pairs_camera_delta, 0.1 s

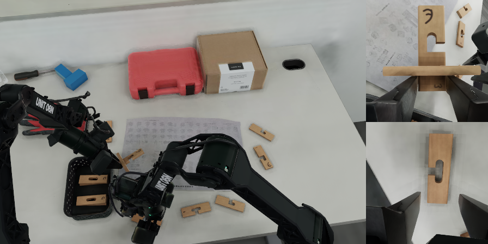R -85 284 902, -8 54 84, 29 -79 54, 43. L -197 124 917, 68 52 52, 40 33 -86, 28. Camera 949, 0 -56 -83

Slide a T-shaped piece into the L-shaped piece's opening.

R: position x=+0 y=+2 z=+0 rotation rx=+0.1 ry=+0.6 rz=+0.0 grip=+1 | L: position x=+0 y=+0 z=+0 grip=-28
